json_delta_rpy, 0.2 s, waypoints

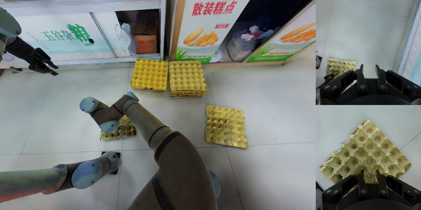R 325 273 70, 0 0 -100, 81 -59 0, 43. L 539 569 352, 0 -1 -100, 95 33 0, 44. Camera 206 -63 759, 33 4 -94, 5 -100 -2

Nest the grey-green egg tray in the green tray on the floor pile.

{"right": {"position": {"x": -1.2, "y": -0.2, "z": -8.2}, "rotation": {"roll": -0.1, "pitch": 0.1, "yaw": 0.0}, "grip": 0.50}, "left": {"position": {"x": 0.0, "y": 0.1, "z": -0.2}, "rotation": {"roll": 0.0, "pitch": 0.0, "yaw": -0.1}, "grip": 0.49}}
